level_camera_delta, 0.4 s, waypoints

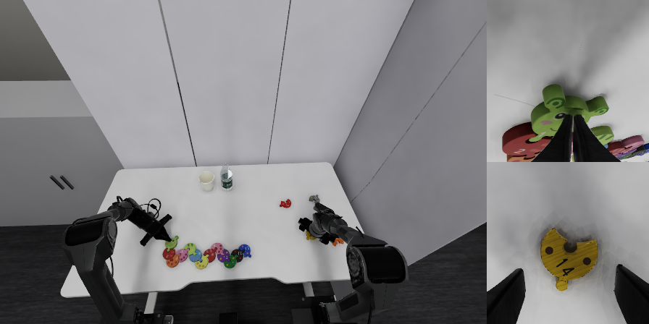R 302 838 388, 11 96 24, 83 4 -55, 68. L -302 854 369, 52 84 -16, 65 -27 71, 0. Camera 880, 1 72 69, 100 -1 0

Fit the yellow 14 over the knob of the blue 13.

R509516515496506500495 L499503498500501502500
